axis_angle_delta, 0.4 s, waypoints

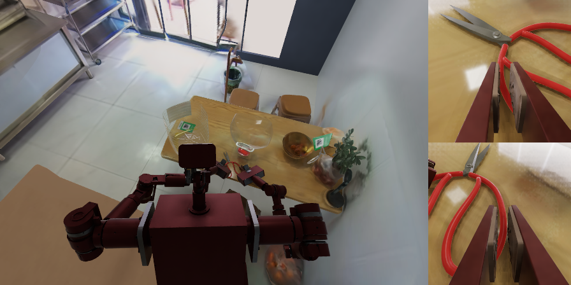R 459 -236 18, 74 38 -55, 45 -89 0, 7. L 478 -131 19, 54 -43 -72, -64 -77 -1, 7. Camera -162 -37 1237, 56 -2 -83, -2 -100 1

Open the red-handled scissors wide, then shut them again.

right position: 1.7 2.0 0.1; rotation: 0.00 -0.02 -1.00 3.4; gripper: 0.1
left position: 2.6 0.7 0.0; rotation: -0.09 -0.07 0.99 3.5; gripper: 0.0
